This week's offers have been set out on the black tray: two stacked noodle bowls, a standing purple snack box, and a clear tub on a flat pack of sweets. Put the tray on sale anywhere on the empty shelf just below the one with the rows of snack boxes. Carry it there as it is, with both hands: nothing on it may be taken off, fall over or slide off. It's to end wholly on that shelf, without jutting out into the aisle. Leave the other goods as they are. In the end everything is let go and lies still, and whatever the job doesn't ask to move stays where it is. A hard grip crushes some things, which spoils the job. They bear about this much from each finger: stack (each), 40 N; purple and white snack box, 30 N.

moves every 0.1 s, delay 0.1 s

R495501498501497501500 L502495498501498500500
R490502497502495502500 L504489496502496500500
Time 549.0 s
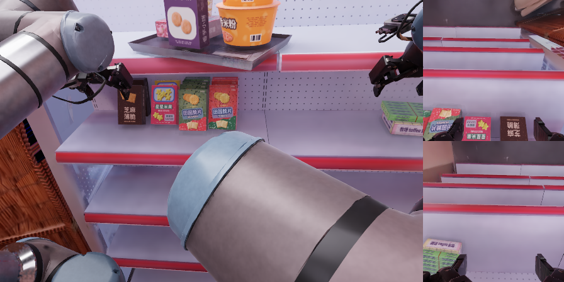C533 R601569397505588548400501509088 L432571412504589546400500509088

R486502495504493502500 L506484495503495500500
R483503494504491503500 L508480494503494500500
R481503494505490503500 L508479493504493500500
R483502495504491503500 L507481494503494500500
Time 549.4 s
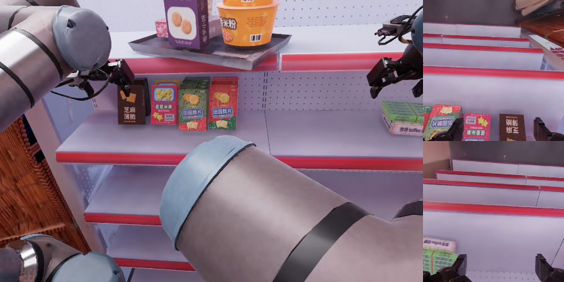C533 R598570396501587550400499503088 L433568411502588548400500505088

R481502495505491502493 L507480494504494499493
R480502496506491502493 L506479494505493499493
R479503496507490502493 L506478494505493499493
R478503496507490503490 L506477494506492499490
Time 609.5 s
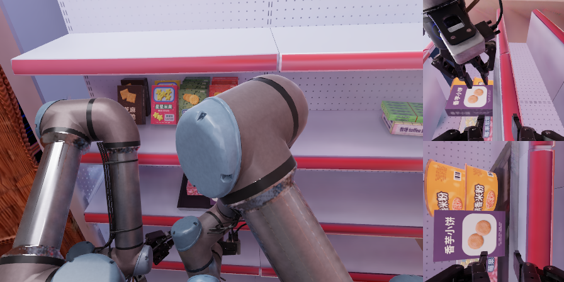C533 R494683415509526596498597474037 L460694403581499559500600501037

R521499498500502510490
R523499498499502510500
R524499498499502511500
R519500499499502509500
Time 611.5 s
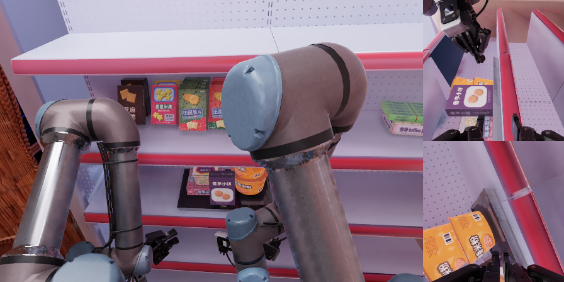C533 R520682414503532595455585472004 L460694403581499559500600501037

R523500501499501513500
R523500501498501513500
R524499501498501514500
R524499502498501514500
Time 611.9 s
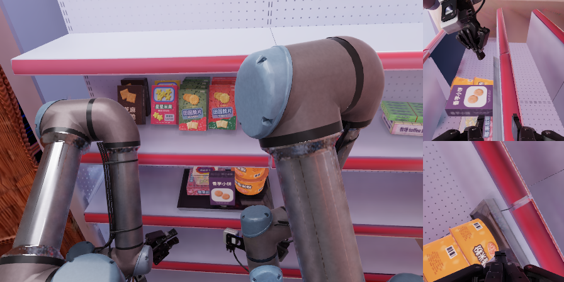C533 R526682414500534594445578472000 L460694403581499559500600501037

R524500502498501514500
R523500502499501513500
R523500503498501513500
R523500504498500514500
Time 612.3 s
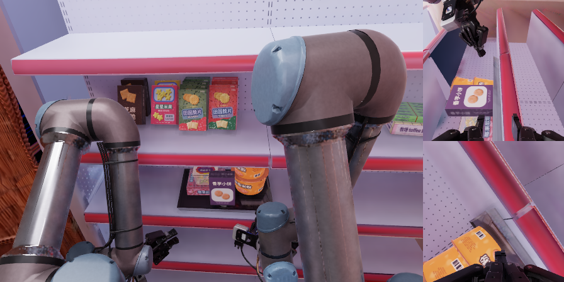C533 R531682414497535594437572471000 L460694403581499559500600501037

R523501505498500514500
R523501505498500514500
R522501505498501513500
R522501506498501513500
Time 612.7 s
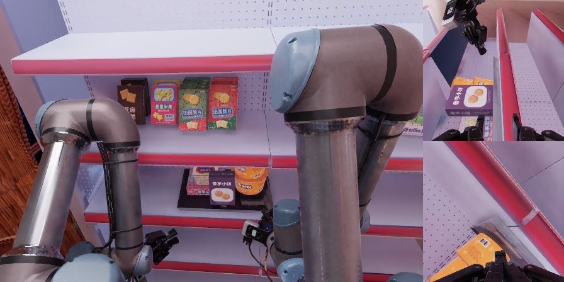C533 R537682415493536593429564470000 L460694403581499559500600501037

R522502507498501513500
R522502508498501514500
R522502509498501514500
R521503508498501513500
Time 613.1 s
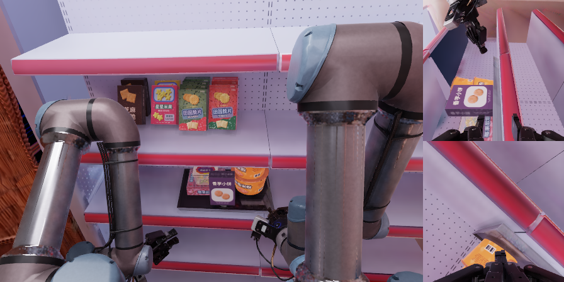C533 R542682417490537592422555470000 L460694403581499559500600501037

R520504510497501513500
R520505511497502513500
R519506512496502514500
R519506514496502514500
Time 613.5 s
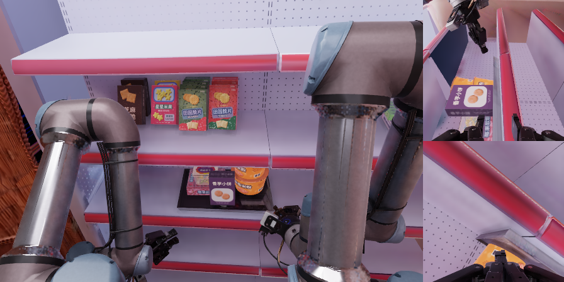C533 R548683420487538592415544470000 L460694403581499559500600501037

R518506513496502513500
R516507515496502513500
R514508516496502513500
R513509518496502513500
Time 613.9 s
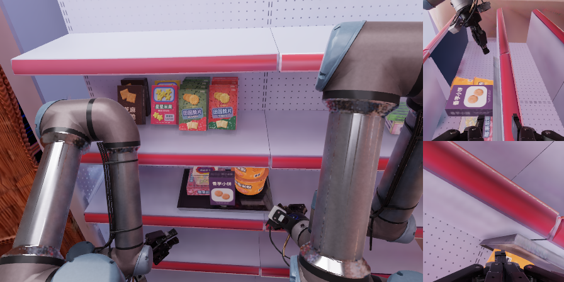C533 R551684423484539591411535470000 L460694403581499559500600501037

R511509519496502513500
R511509518497502512500
R509508515497501510500
R505508514498501509500
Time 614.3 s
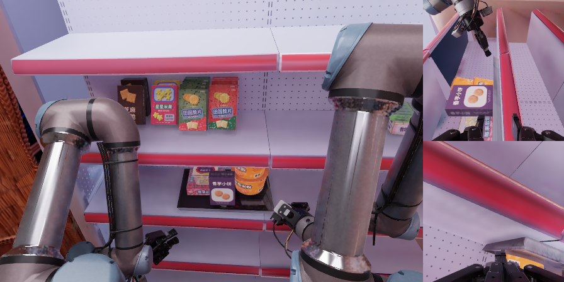C533 R554686427482540590408524470000 L460694403581499559500600501037

R502508513498501507500
R500507513498501506500
R499507513498501506500
R497507512498501505500
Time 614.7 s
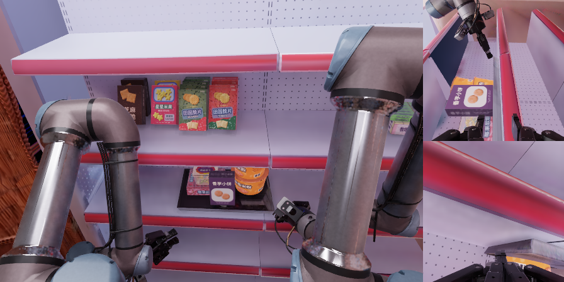C533 R555688431480540589406518471000 L460694403581499559500600501037

R498507511498501505500
R497506509498501504500
R498506508499501504500
R498505507499500503500
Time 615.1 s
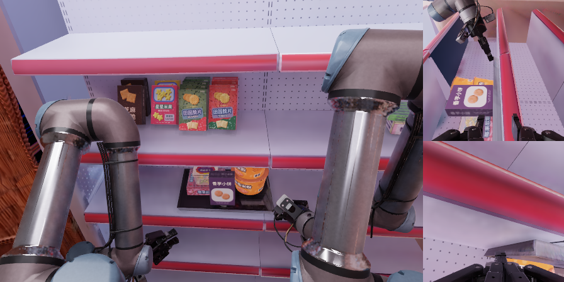C533 R554689433479540589405513471000 L460694403581499559500600501037

R498505507499500503500
R498504506
R498504506499500503500
R498504505
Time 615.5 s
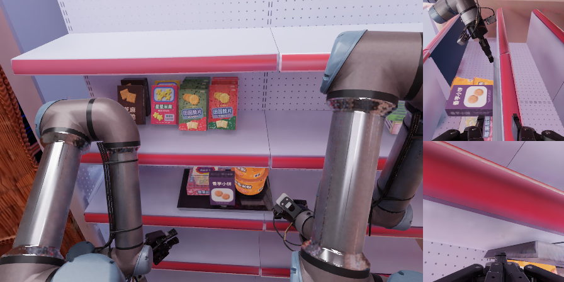C533 R554690435478540589405511472000 L460694403581499559500600501037

R499504504
R499504504
R499503504499501502500
R499503504
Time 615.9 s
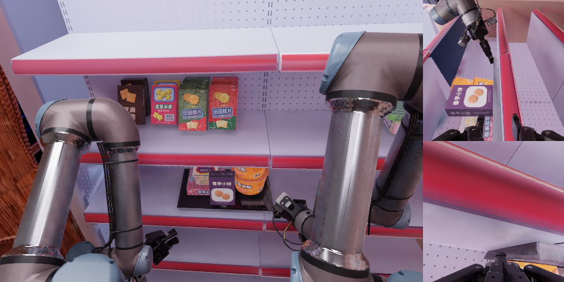C533 R554691436478540589405509472000 L460694403581499559500600501037

R499503504
R499503503
R499503503499500502500
R499503503
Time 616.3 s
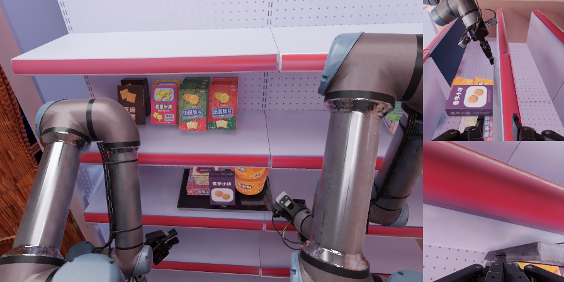C533 R554691437478541589404508472000 L460694403581499559500600501037

R499503503
R498503504
R499503503499500502500
R499503502
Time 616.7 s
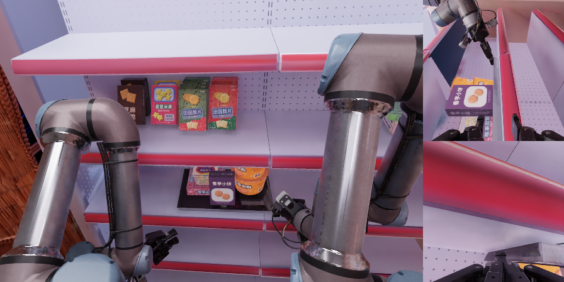C533 R553691438477541588404507472000 L460694403581499559500600501037

R499502501
R499502500
hold
hold
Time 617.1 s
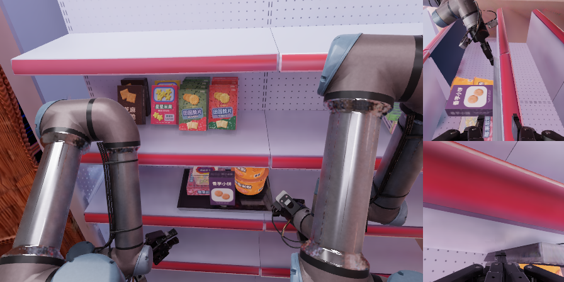C533 R553692438477541588404505472000 L460694403581499559500600501037

R496502501
R492502502
R489503503
R487503503
R489502503
